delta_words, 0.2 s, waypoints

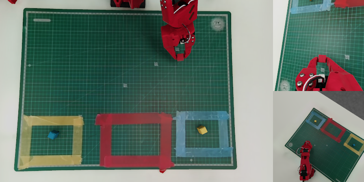R 126 368 114, 31 86 -41, -95 29 -10, 16. Camera 420, 2 100 6, 100 -2 0

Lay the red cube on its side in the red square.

R up 1 near 1 tipaway 0 close 16
